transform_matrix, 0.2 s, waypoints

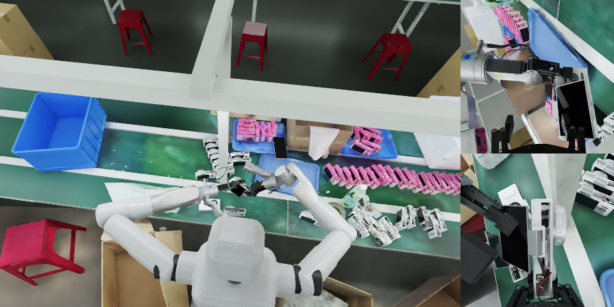R 427 -46 166, 4 58 -81, 94 -29 -16, 22. L 416 13 254, 50 -76 -42, 1 49 -87, 69. Camera -126 20 1350, 55 4 -84, 9 -100 2
right matrix: 0.330 0.943 0.039 0.427 0.761 -0.290 0.581 -0.046 0.559 -0.162 -0.813 0.166; gripper: 0.022
left matrix: -0.868 0.011 0.496 0.416 -0.429 0.488 -0.760 0.013 -0.250 -0.873 -0.419 0.254; gripper: 0.069

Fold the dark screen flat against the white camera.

right matrix: 0.327 0.944 0.041 0.427 0.762 -0.289 0.579 -0.046 0.559 -0.158 -0.814 0.166; gripper: 0.000
left matrix: -0.802 -0.008 0.598 0.416 -0.526 0.484 -0.699 0.013 -0.284 -0.875 -0.392 0.224; gripper: 0.070
